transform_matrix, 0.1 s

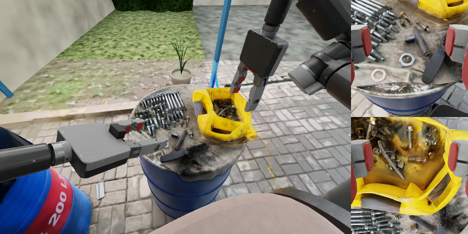R 425 -499 140, 0 1 -100, -98 19 0, 105. L 410 -88 143, 34 -75 -56, -92 -40 -2, 104. Base. Head -24 47. Camera 72 -33 572, 63 -27 -72, -41 -91 -1
right matrix: -0.186 -0.983 0.003 0.425 -0.982 0.186 0.011 -0.499 -0.012 -0.001 -1.000 0.140; gripper: 0.105
left matrix: 0.211 -0.916 0.341 0.410 -0.519 -0.401 -0.755 -0.088 0.828 -0.018 -0.560 0.143; gripper: 0.104
base: 0.000 0.000 0.000
head: -0.419 0.819

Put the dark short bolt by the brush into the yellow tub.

right matrix: -0.185 -0.983 0.004 0.425 -0.983 0.185 0.011 -0.499 -0.012 -0.002 -1.000 0.144; gripper: 0.106
left matrix: 0.211 -0.916 0.341 0.410 -0.519 -0.401 -0.755 -0.088 0.828 -0.018 -0.560 0.145; gripper: 0.106
head: -0.417 0.819
